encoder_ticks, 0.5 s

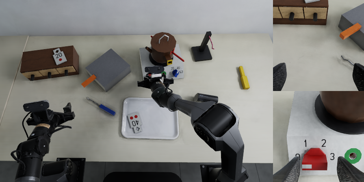R joints 49 122 -67 80 -25 -55, 440 -40 59, 76 11 -64, 13 -99 -1, 51. L joints 10 40 -18 -9 22 9, 222 342 179, 78 14 -61, 18 -98 1, 92. Camera 0 -1 855, 41 5 -91, 5 -100 -3
2606,3434,1288,2963,1765,1422,51,2167,2505,1841,1947,2302,2153,92

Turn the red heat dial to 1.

2596,3464,1266,2940,1787,1437,43,2167,2505,1841,1947,2302,2153,92
